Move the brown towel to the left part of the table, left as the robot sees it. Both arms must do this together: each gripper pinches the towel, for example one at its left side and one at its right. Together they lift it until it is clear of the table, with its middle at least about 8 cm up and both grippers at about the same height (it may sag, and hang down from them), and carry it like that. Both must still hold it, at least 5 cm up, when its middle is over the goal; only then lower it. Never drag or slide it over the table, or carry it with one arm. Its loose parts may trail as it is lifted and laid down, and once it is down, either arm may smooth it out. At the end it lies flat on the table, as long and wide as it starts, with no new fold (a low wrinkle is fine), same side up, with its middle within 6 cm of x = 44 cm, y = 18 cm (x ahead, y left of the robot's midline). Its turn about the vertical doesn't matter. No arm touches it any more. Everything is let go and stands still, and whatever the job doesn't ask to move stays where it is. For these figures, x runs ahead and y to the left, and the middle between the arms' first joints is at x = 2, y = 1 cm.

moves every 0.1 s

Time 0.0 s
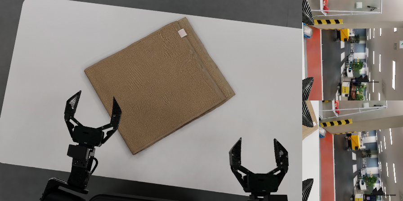C579 R575774283502508600600507497094e551758137 L465773315519497598598502481094e424766170

R497505514497498501466 L498505498496499498466
R494510528495496501466 L495510497493498496466
R493508535495495501470e537516528 L493512496492497496470e484496500
R496505522497497501485e537507516 L495508497494498498483e477495505
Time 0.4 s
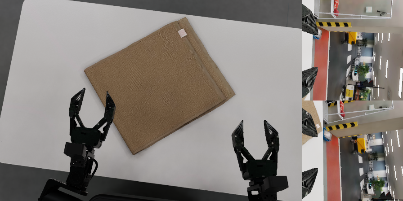C579 R573777293498514599600509501062e558762144 L462777314515505599599495485063e422765169

R494507522497496500500 L499508496494499498495
R492513529495496501500 L498511496492498496500
R493511535494495502500e533509536 L495513496491497495500e489497502
R496505523497497501500e534502523 L496507498495498497500e484496505
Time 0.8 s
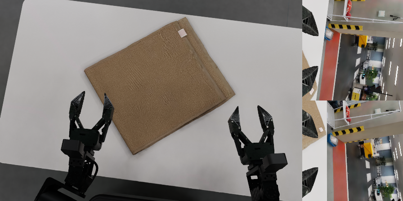C579 R571781304492521598599512505060e568765155 L461782313513515598599489489061e418764170

R496507522496496499500 L499507498495499498500
R491513528494495501500 L497511497492498496500
R492511535494495502500 L495512497491497495500
R495506522497497501500e516500526 L496506499495497497500e492499505
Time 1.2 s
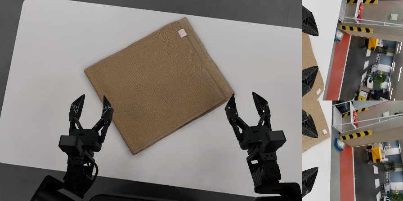C579 R569786314486528595598514510060e575767167 L459786312511525596598483494061e417764170

R496507522496496501500e518498526 L496508498494497497500e490499507
R494515527493495501500 L498512498491498496500
R493514534493495501500 L496513498490497495500
R495507521496496501500 L496505501495498497500
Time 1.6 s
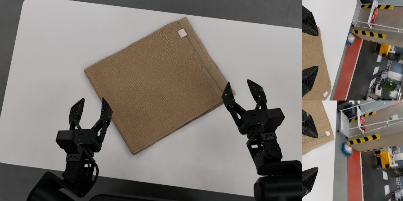C579 R566791324480535592597517515060e580766180 L458791310509536593597477500061e416764172

R495508521496496501500 L496507500495498497500e496501507
R493516526493495502500 L497514499491497495500e496501509
R492515530493495502500 L496515499490496495500
R493515530493494502500 L496515500490496495500
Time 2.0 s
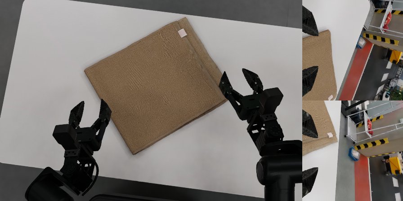C579 R564797334472542586596521520060e581764194 L457797309508547588595470507061e415765175

R491519529492493502500e507485545 L497517500488496494500
R494516525493495501500 L497514501490496495500e498503515
R494518522492495501500 L497515503491496495500e496503517
R492520520492494502500 L499520502490497495500
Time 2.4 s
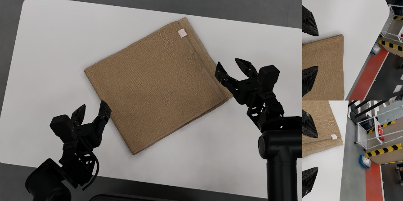C579 R560805343464550578593526526060e582758209 L457805309508560579592465518061e417767180

R493517519493495502500 L500517502491497495500
R495516513495497501500 L501514503493497496500
R495514508496497501500 L502514504494498497500e496501514
R495514504496497501500 L502512503495498498500e492499514
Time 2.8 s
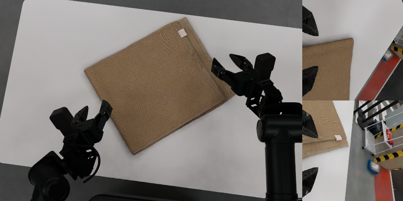C579 R558811348459555572591530529060e581753219 L457811309509568573589462525061e418768185

R497510504497498500500 L501509503497499499500
R497508503 L504508502497499498500
R497507502498499500500 L502507502497499499500
R497507501e502492508 L503506502497499499500e495499508
